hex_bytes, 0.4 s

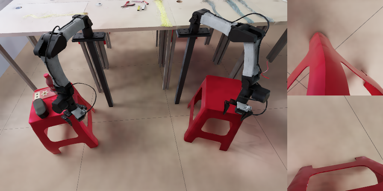R 522 822 498, -28 84 -47, -91 -7 42, 98. L -447 873 517, 8 96 -26, -59 -16 -79, 98. Camera 550, -2 78 63, 100 2 0

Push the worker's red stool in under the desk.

7C97EA90F7D084679A00077A9CA8447BB7E4A69000
